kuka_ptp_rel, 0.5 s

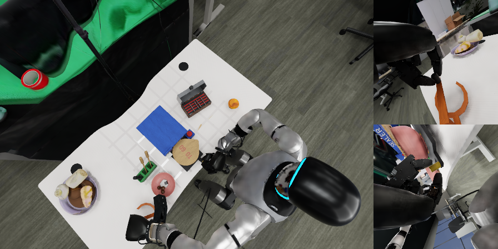R joints -47 -28 105 9 -96 14 -35, 196 60 44, 61 42 -67, -63 77 -9, 25, tips -8 70 128, 1 105 125, -44 51 62. L joints -57 81 -109 21 -33 21 32, 269 419 119, -3 17 -98, -97 -23 -1, 14, tips -14 -76 124, -12 -100 123, -52 -48 59. Camera 248 129 950, 15 -19 -97, -80 -61 0

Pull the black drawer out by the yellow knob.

R: PTP_REL {A1 0.18, A2 0.02, A3 -0.20, A4 0.11, A5 0.36, A6 -0.19, A7 -0.37}
R: GRIP(34.3)
R: SET_thumb({thumb_x -0.1, thumb_y -1.1, thumb_z 0.2})
R: SET_index({index_x -0.3, index_y 1.3, index_z 0.3})
L: GRIP(0.0)
